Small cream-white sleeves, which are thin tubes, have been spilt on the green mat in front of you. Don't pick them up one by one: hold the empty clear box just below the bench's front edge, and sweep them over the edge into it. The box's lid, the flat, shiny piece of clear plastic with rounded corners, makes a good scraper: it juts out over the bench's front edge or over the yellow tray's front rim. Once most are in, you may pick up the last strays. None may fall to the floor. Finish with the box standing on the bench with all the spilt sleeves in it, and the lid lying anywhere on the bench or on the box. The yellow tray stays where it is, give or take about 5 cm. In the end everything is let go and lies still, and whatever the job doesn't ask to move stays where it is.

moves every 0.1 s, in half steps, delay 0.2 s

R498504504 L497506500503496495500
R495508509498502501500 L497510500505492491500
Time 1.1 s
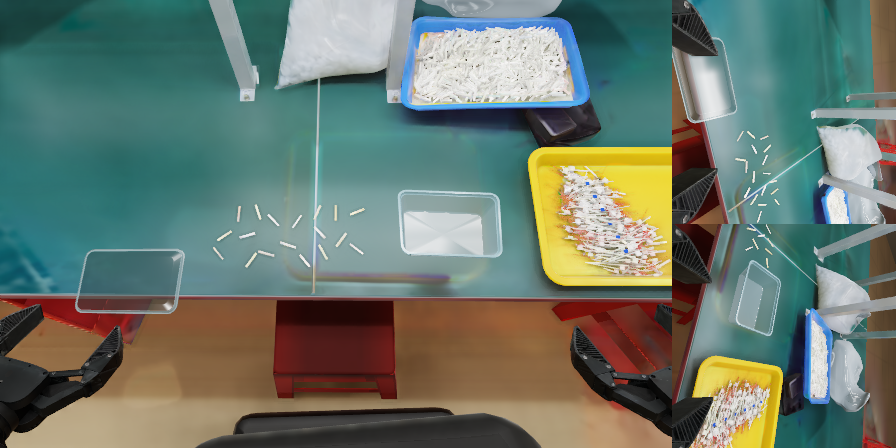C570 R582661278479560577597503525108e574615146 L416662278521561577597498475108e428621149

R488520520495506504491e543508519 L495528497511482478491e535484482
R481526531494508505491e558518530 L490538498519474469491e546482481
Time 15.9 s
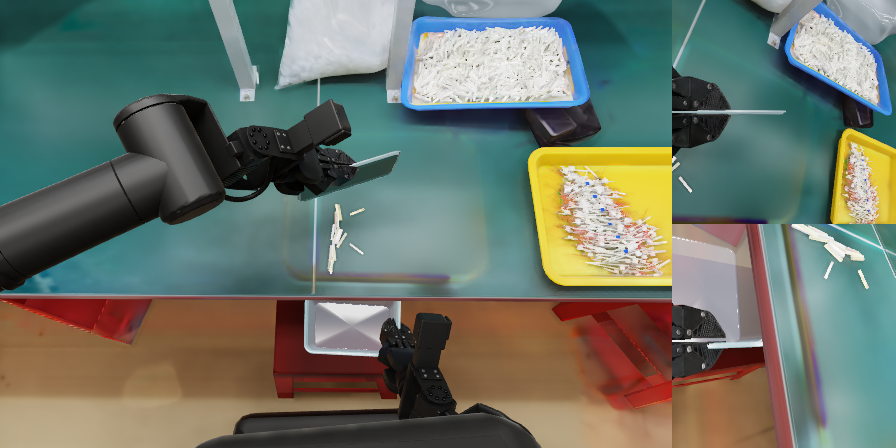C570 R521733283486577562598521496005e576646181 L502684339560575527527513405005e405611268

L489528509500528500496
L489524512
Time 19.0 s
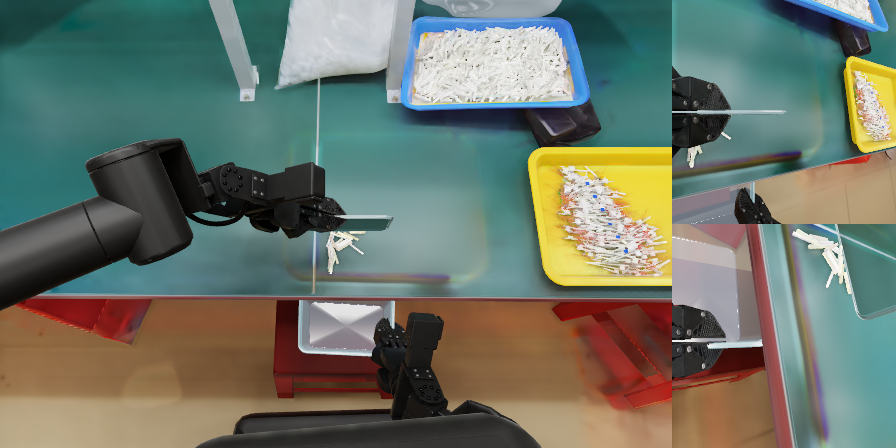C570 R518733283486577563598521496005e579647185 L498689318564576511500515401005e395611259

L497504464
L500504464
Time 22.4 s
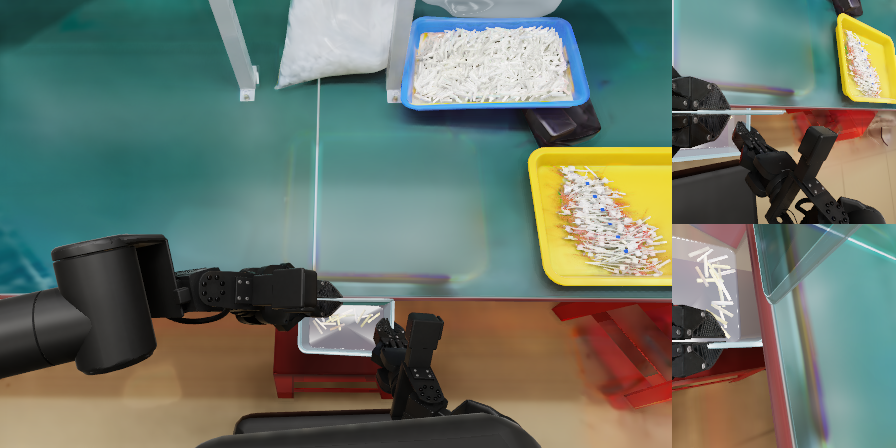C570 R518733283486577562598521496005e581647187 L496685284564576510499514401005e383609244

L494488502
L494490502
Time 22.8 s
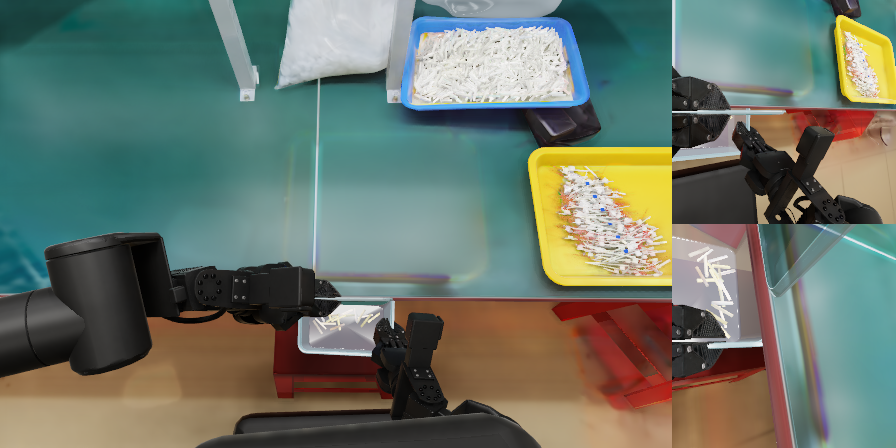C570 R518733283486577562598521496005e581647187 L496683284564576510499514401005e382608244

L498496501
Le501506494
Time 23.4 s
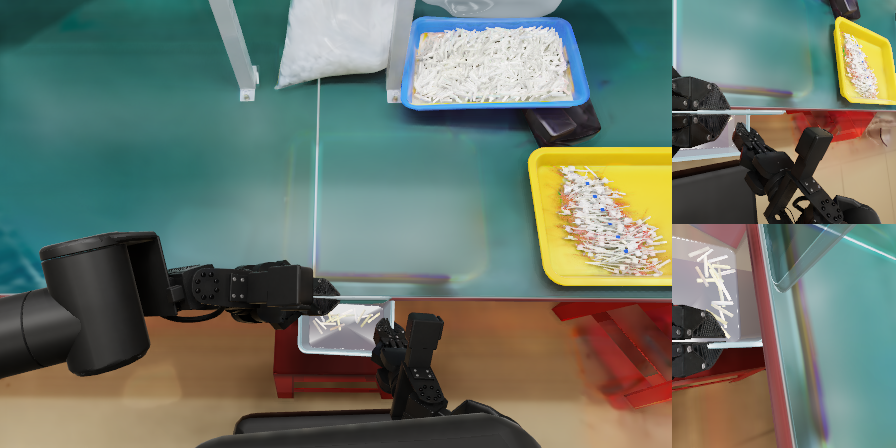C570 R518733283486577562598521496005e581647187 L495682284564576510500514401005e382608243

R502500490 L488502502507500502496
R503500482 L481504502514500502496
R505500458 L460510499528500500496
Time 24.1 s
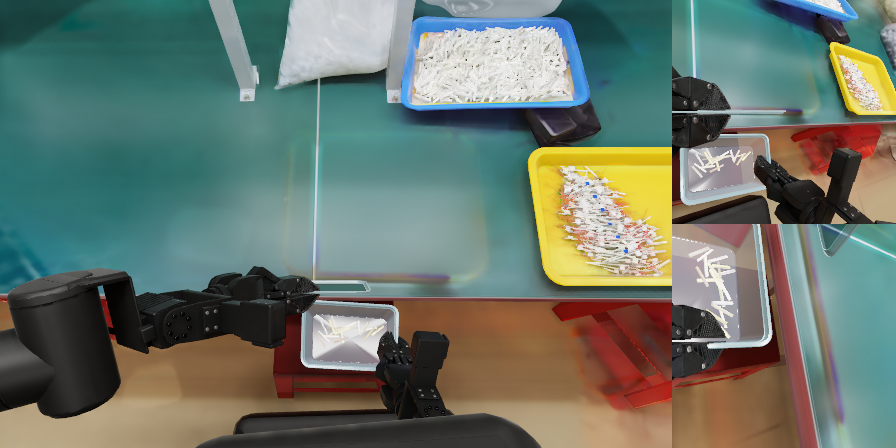C570 R520731275486577563598521495005e584643182 L486683287564570532500541409005e375603232

R523390494e540460470 L410546488551498503496
R522382511e534466478 L412554486551500503496
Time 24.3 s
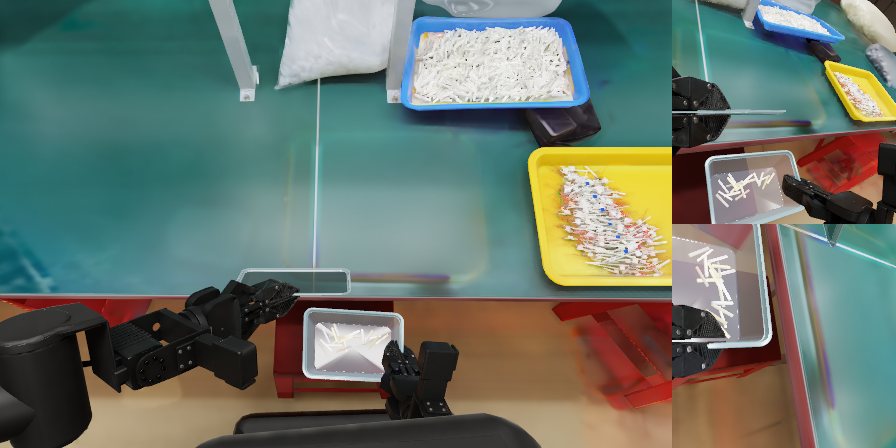C570 R522723271486577562598521495005e588640179 L478684287565560546500560420005e372600225

R524384514 L412558489554500503496
R518420557 L413562488554500503496
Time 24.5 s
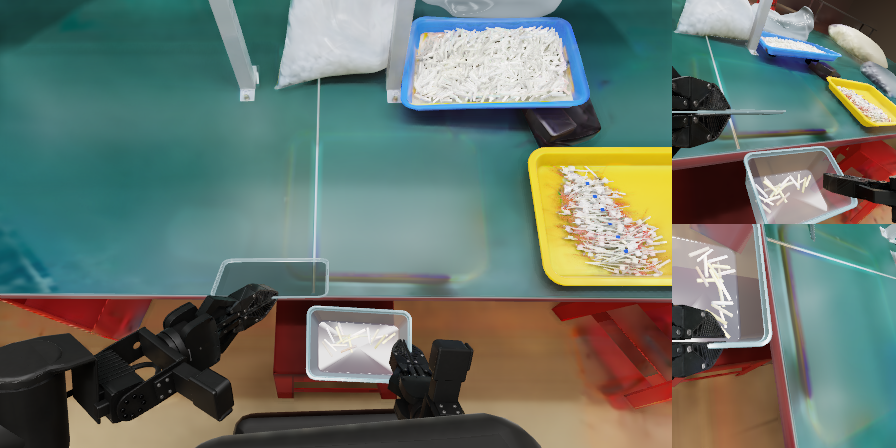C570 R524712271486577562598521496005e592636177 L470687288565549558501576435005e371599221

R510456595 L416562488554500503496
R506476626 L416566488554500503496e532580498
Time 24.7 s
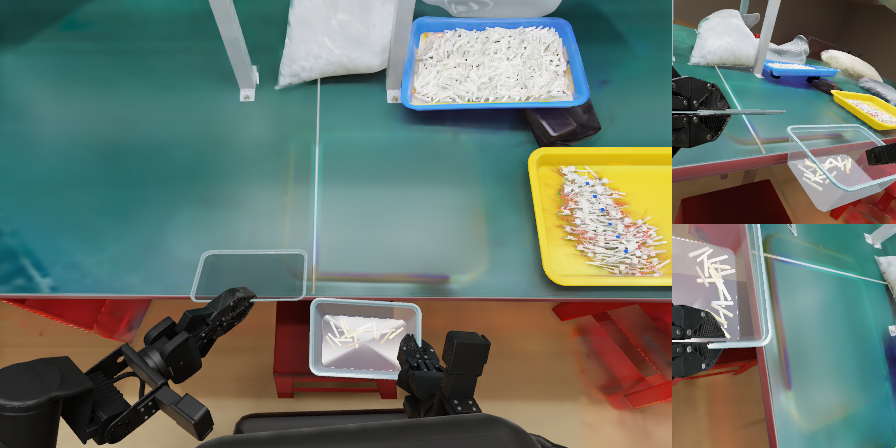C570 R526703273486578561598521496005e595635177 L461692288565536568501588453005e372602220

R506490631e456556579 L416568491554500503496e546596496
R506496631e451552583 L433570493541500503496
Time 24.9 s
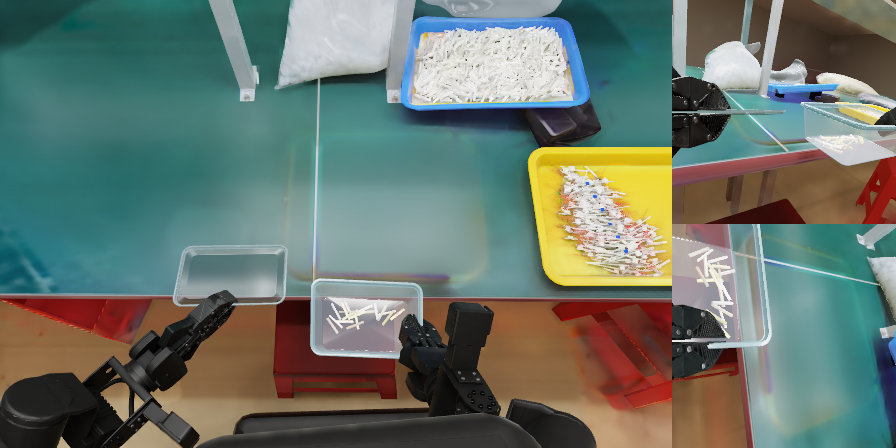C570 R526700282485578561598522496005e593639183 L452696288565520574501596473005e375609220

R505494630 L453570496527500504496
R504504613 L480552501513500503496
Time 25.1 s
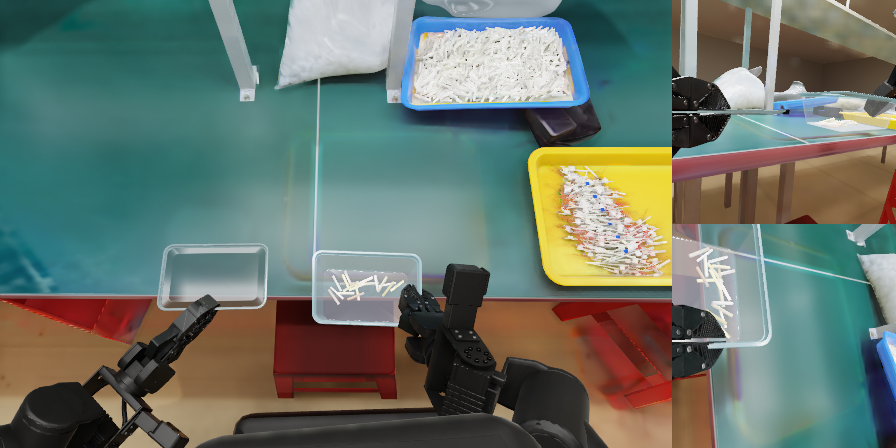C570 R526700294486578561598521496005e589644192 L444702287565506576501600491005e379618221

R501516597 L494542502
R500528557 L500524503
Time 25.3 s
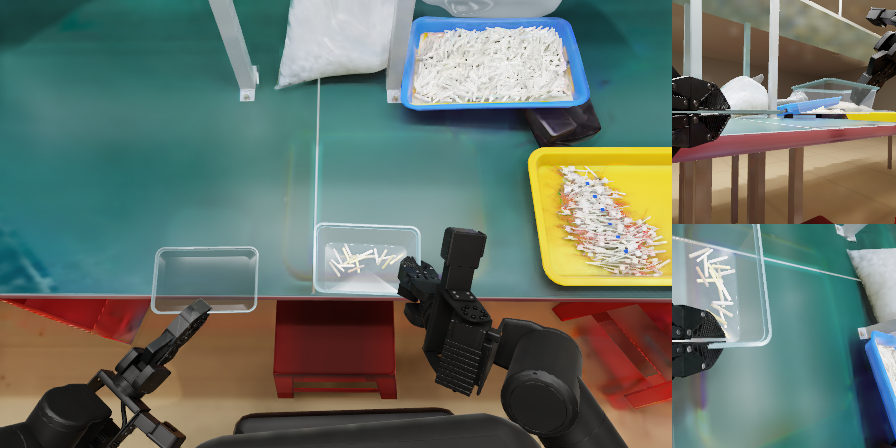C570 R527700306486577562598521496005e585648200 L441708287564500576500600500005e384625222

R498532530 L500514503
R498526507 L500506500
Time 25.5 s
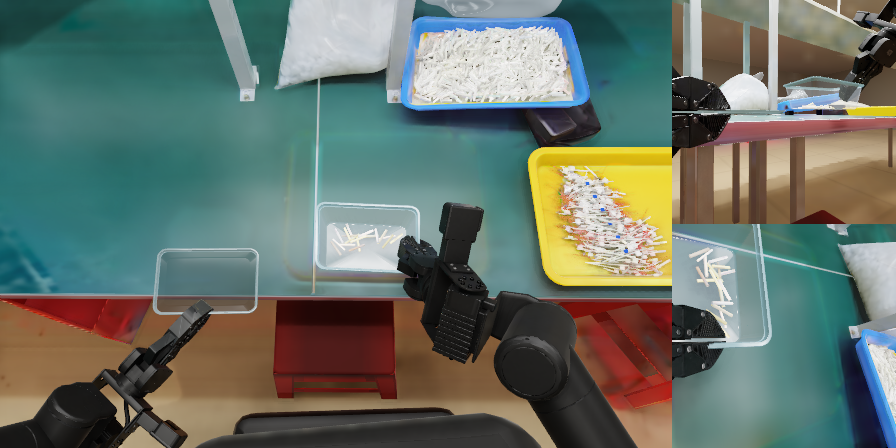C570 R527703314486577562598521496005e583650206 L440711288565500576500600500005e387628222

R498514501 L500504500
R498504501 L499502498
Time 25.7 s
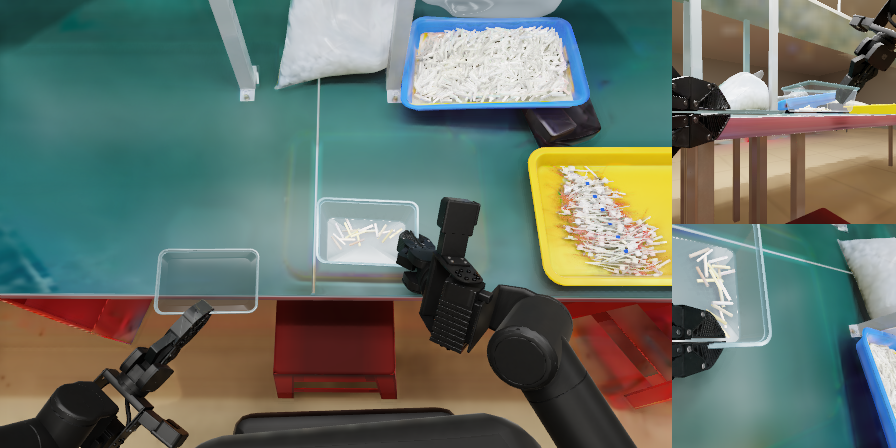C570 R527706316486577562598521496005e583650208 L440712288565500576500600500005e387629223

hold
hold
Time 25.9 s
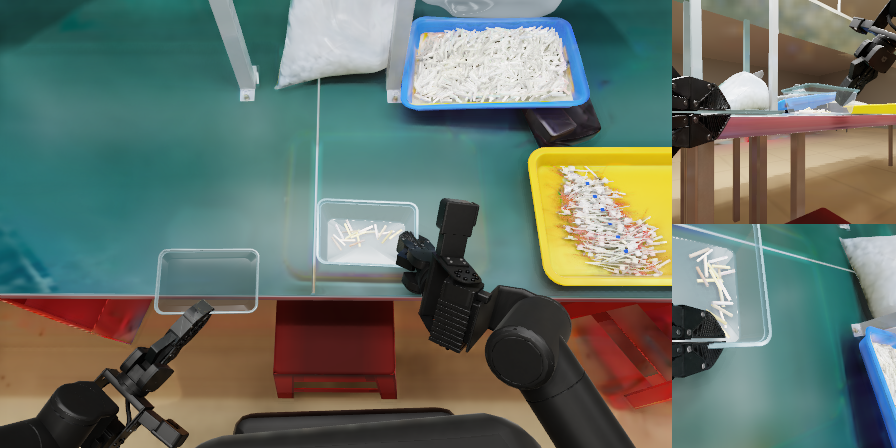C570 R527707316486577562598521496005e583650208 L440713288565500576500600500005e388629223

hold
R497500500500500500525 L502502499500500500520
R497500500500500500525 L500500500500500500520
R499500498500500500520 L500500500500500500517
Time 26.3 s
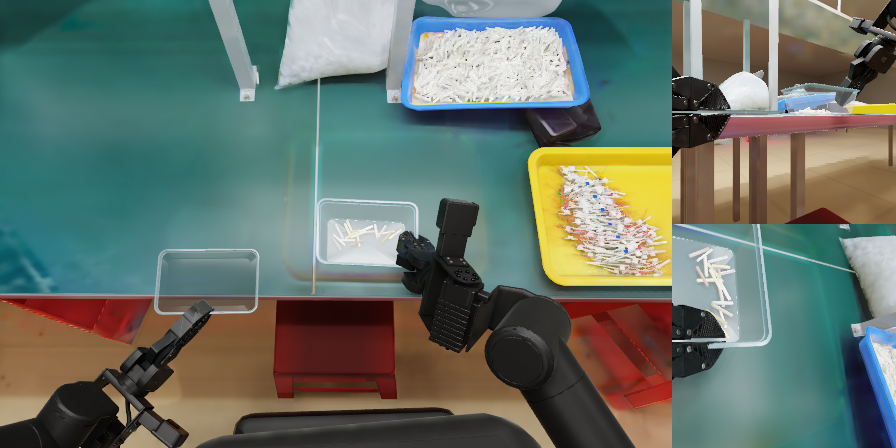C570 R527707316486577563598521496006e582650208 L440713288565500576500600500006e388629223

R500500500500500500507 L500500500500500500507
hold
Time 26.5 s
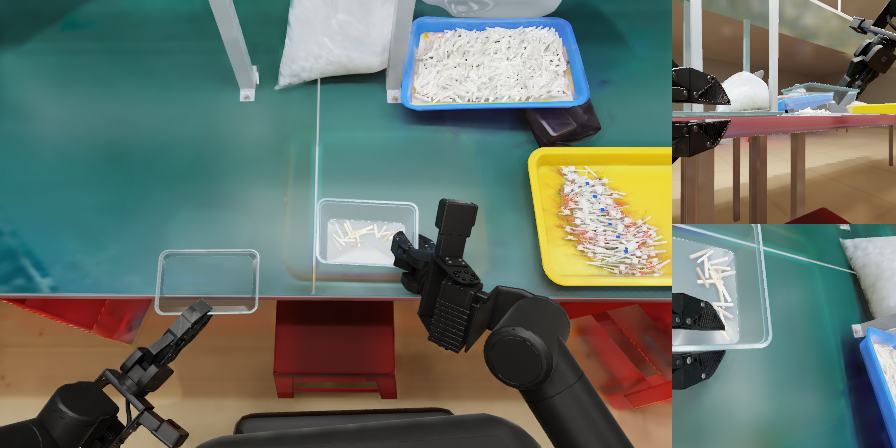C570 R527707316486577562598521496024e582650208 L440713288564500576500600500020e388629223

hold
hold
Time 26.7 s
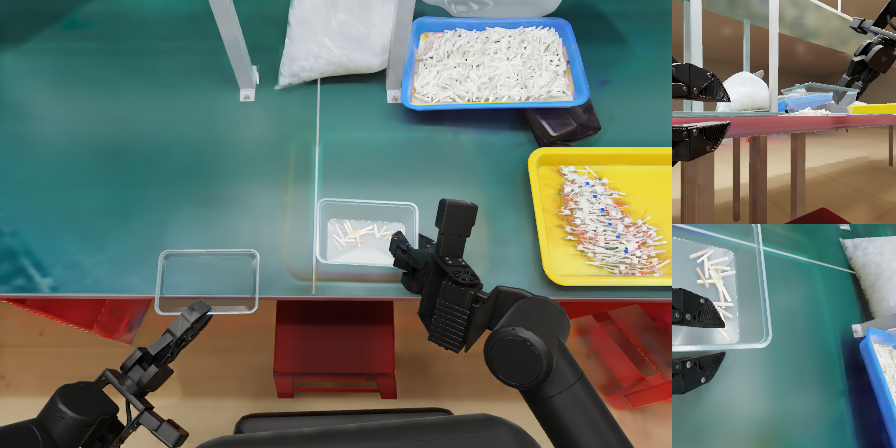C570 R527707316486577562598521496027e582650208 L440713288564500576500600500024e388629223

hold
R502490493 L498500491500500500505
R504482486 L496500483500500500505
R506484488 L497500484
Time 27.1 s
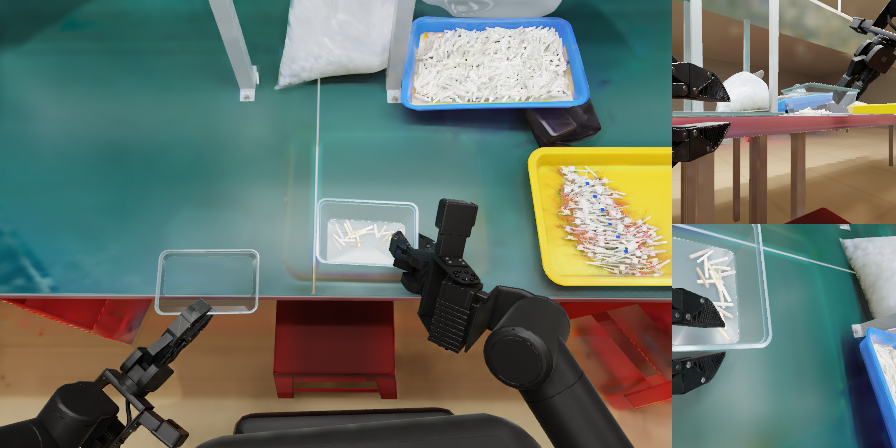C570 R527707316486577562598521496027e582650208 L440713288564500576500600500025e388629222

R507484487500500500512 L496502483500500500515
R506480482500500500512 L496500480500500500514
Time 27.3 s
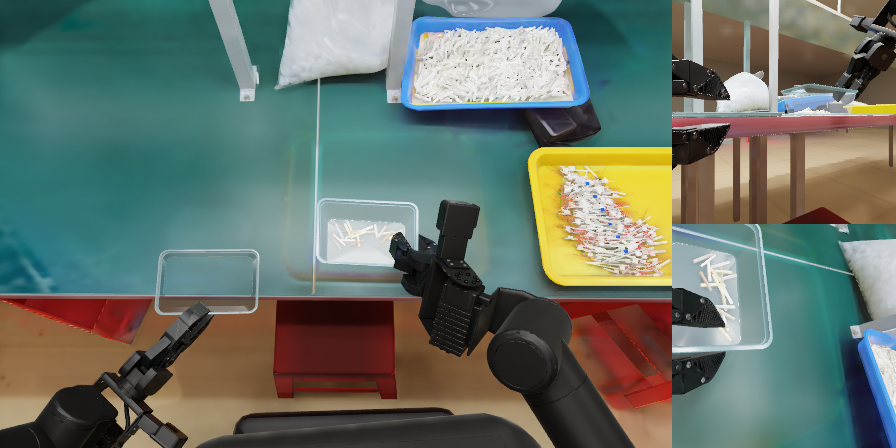C570 R527705315486577562598522496027e583650207 L440713286564500577500600500028e387629222

R508478481500500500509 L494502477498500501510
R506478479 L496502475
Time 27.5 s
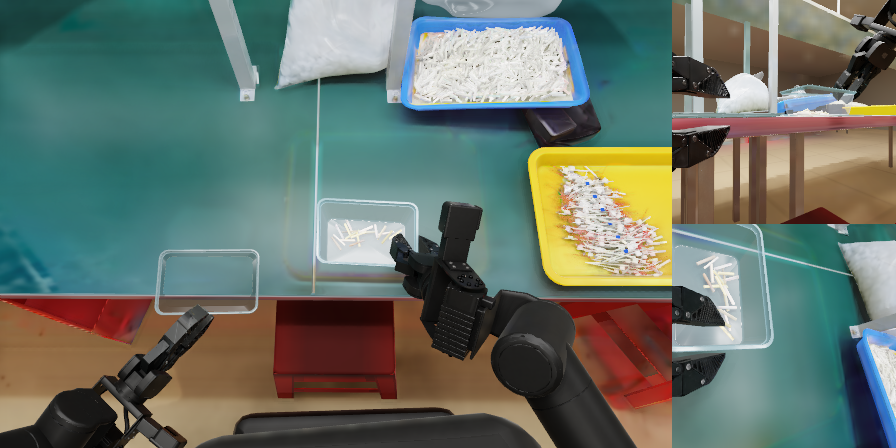C570 R527703313486577562598522496033e584649206 L440713285564500577500600500035e387629221

R509476480 L496502475
R506480482 L497500477
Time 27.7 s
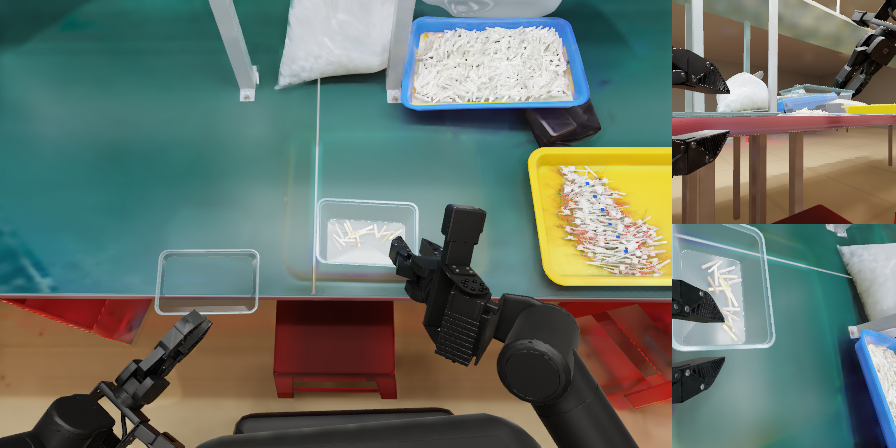C570 R527701311485577562597522496038e585649205 L439713282564500577500600500041e387628220

R515454465506500501515 L490478465500502500516e479478471
R524428444510500500515 L485456453500502500516e464458462
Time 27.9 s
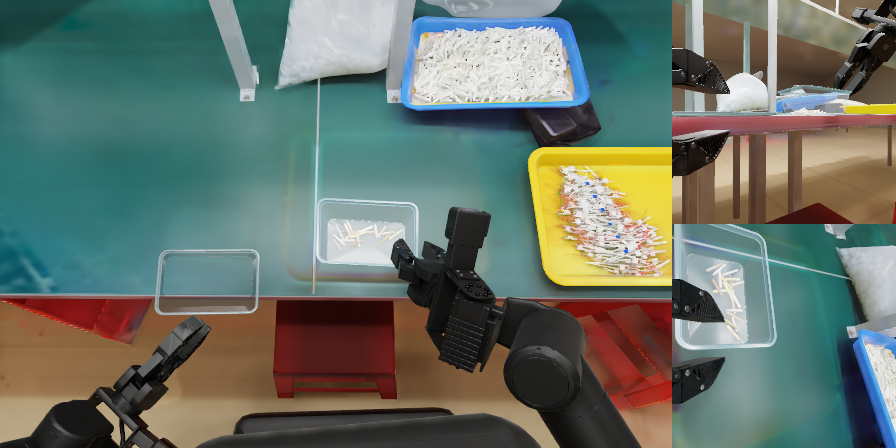C570 R528699310485577562597522496039e586648203 L438713280564500577500600500042e386628219

R530416432512500498528 L480432459500498500525
R530416429512500498521 L489414470500498500517
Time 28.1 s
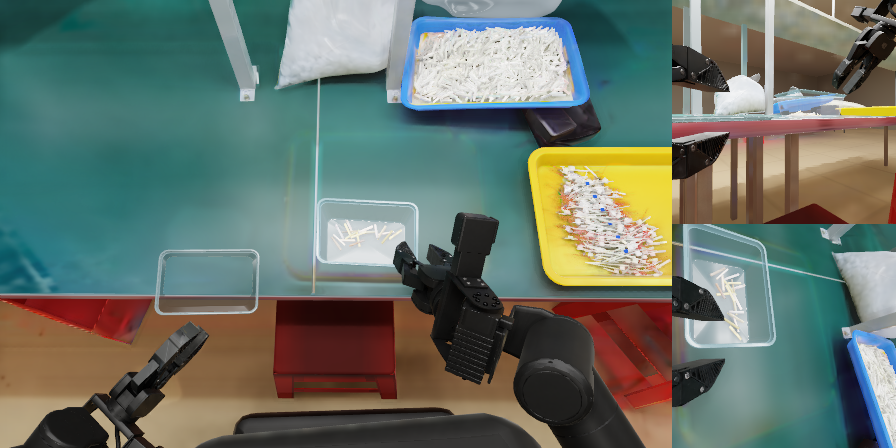C570 R530691304486574565597522497050e589646197 L437708275565500576500600500053e382624216

R519450457507500499514e521470447 L494444487500500500511
R509488482502500499505e501490476 L499482496
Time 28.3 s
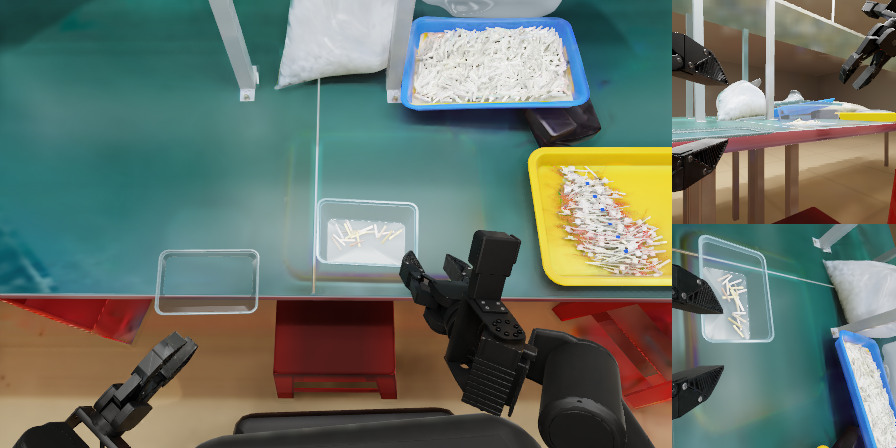C570 R532684299486572568598522497061e593643192 L436702273565500576500600500063e379619214

hold
hold
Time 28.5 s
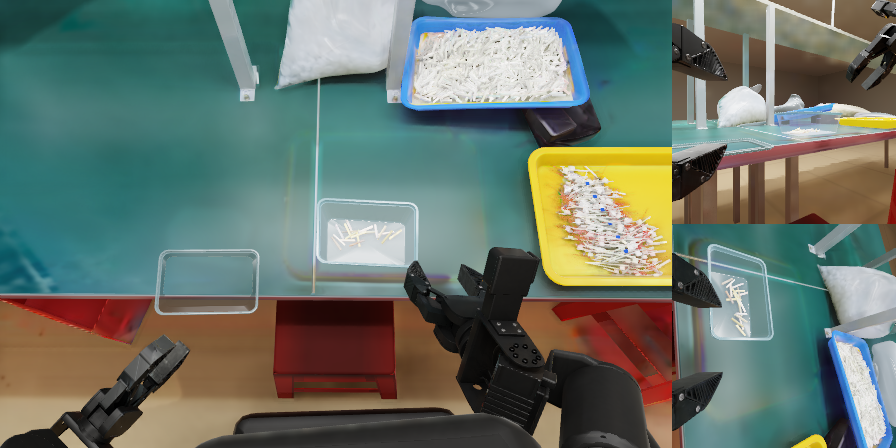C570 R534680296486571569598522498070e595640188 L435698271565500576499600500070e376614213

hold
hold
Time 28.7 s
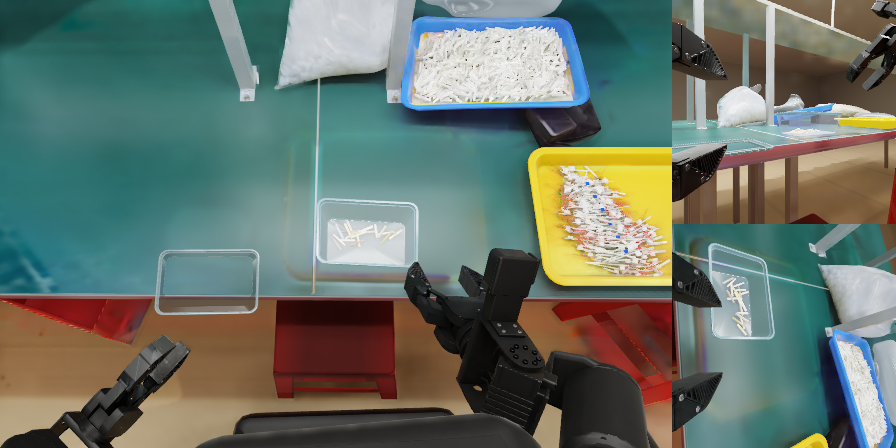C570 R534681296486571569598522498070e594640187 L435698271565500576500600500070e376614213

hold
hold
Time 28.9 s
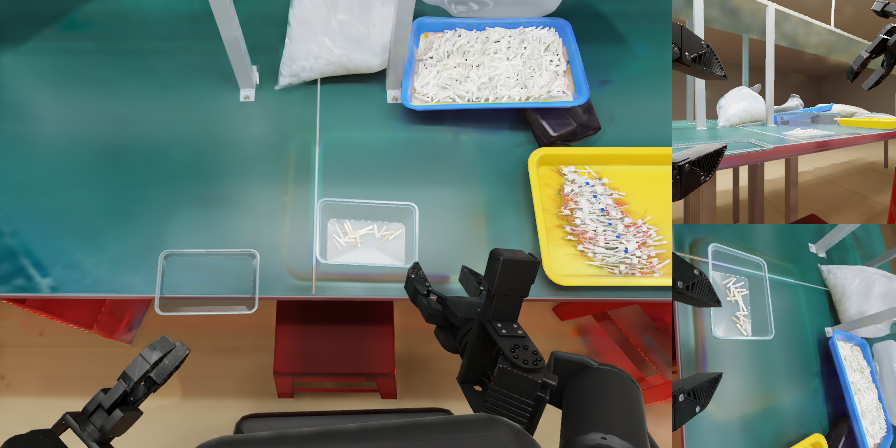C570 R534680296486571569598522498070e594640187 L435698271565500576500600500070e376614213

hold
hold
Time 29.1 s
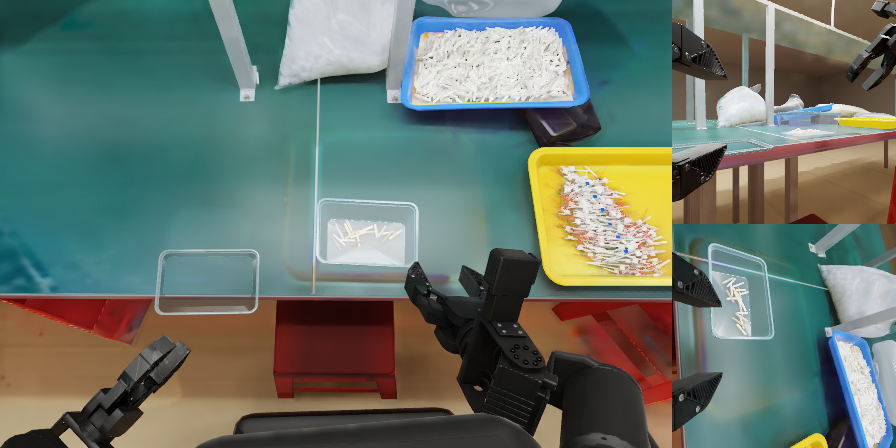C570 R534680296486571569598522498070e594640187 L435698271565500576500600500070e376614213

hold
hold
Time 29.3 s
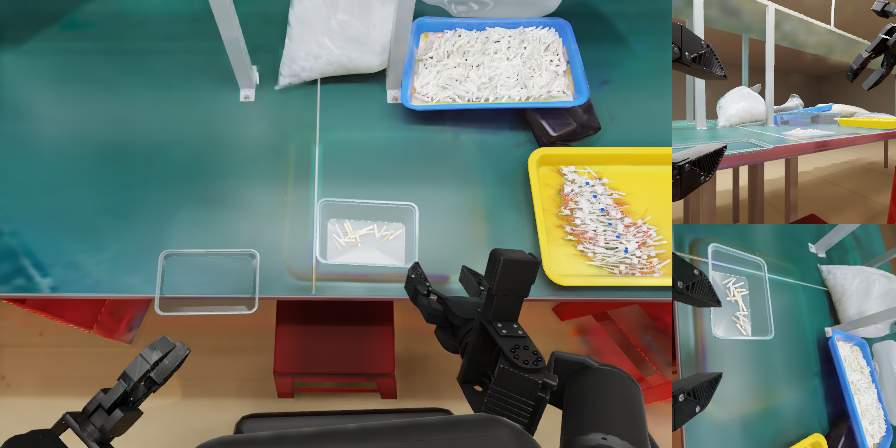C570 R534680296486571569598522498070e594640187 L435698271565500576500600500070e376614213

hold
hold
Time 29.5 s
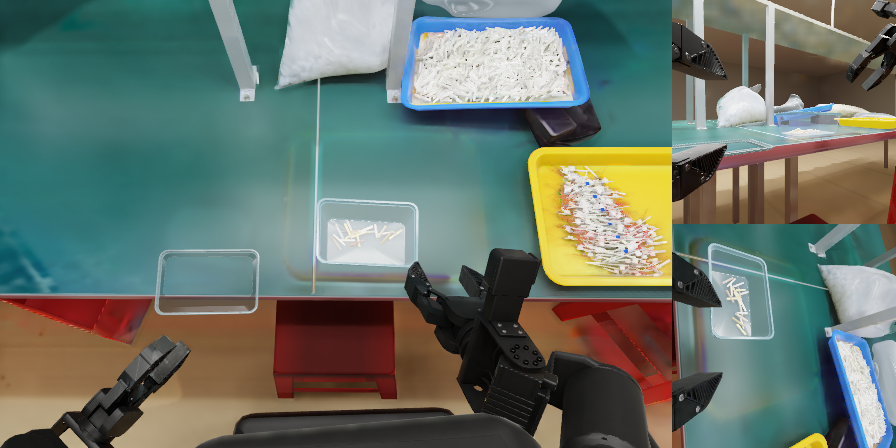C570 R534680296486571569598522498070e594640187 L435698271565500576500600500070e376614213

hold
hold
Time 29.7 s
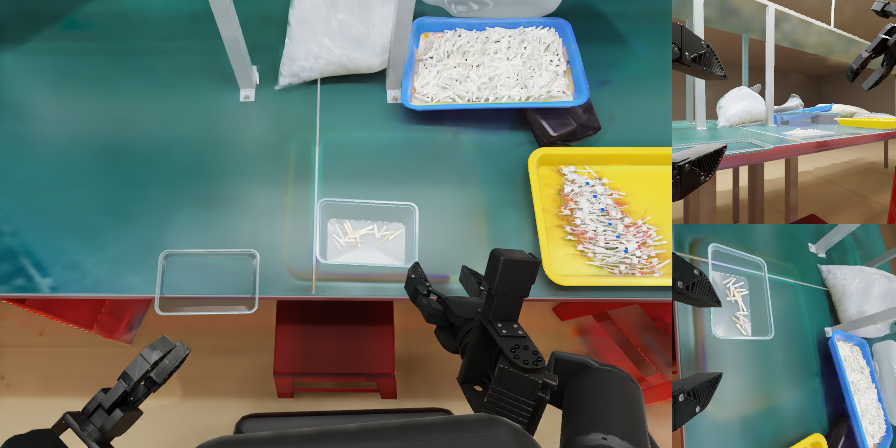C570 R534680296486571569598522498070e594640187 L435698271565500576500600500070e376614213

done
